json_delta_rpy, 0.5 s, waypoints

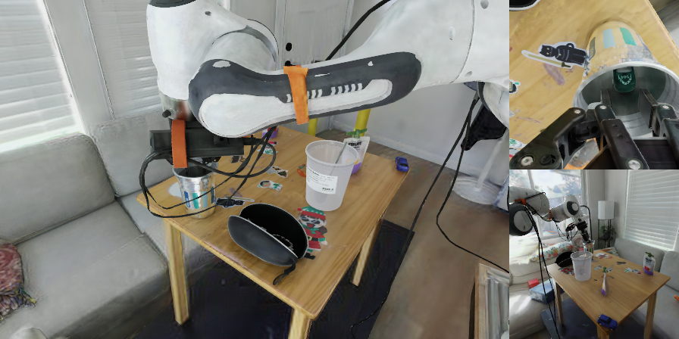R 735 220 113, 24 -24 -94, 72 70 1, 33. Camera 338 592 441, 47 -71 -53, -83 -56 1

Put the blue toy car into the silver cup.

{"arm": {"position": {"x": -30.5, "y": -49.9, "z": 59.1}, "rotation": {"roll": 3.8, "pitch": 4.4, "yaw": -1.7}, "grip": 0.61}}
